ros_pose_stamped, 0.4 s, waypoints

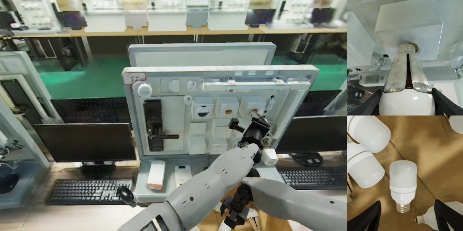R 464 -193 105, -20 21 -96, 60 80 5, 62. L 709 -302 480, 86 -50 -10, 1 -18 98, 59. Base. Camera 156 59 980, 77 1 -64, 1 -100 0
right_pose: {position: {x: 0.4641, y: -0.1933, z: 0.1046}, orientation: {x: -0.309, y: -0.940, z: -0.068, w: 0.131}}
right_gripper: {position: 0.0623}
left_pose: {position: {x: 0.7088, y: -0.3018, z: 0.4802}, orientation: {x: 0.671, y: 0.319, z: 0.377, w: 0.553}}
left_gripper: {position: 0.0588}
base: {forward: 0.0000, left: 0.0000, turn_left: 0.000}

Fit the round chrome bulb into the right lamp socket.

right_pose: {position: {x: 0.4645, y: -0.1933, z: 0.1046}, orientation: {x: -0.308, y: -0.940, z: -0.073, w: 0.125}}
right_gripper: {position: 0.0632}
left_pose: {position: {x: 0.7171, y: -0.3054, z: 0.4842}, orientation: {x: 0.671, y: 0.319, z: 0.377, w: 0.553}}
left_gripper: {position: 0.0452}
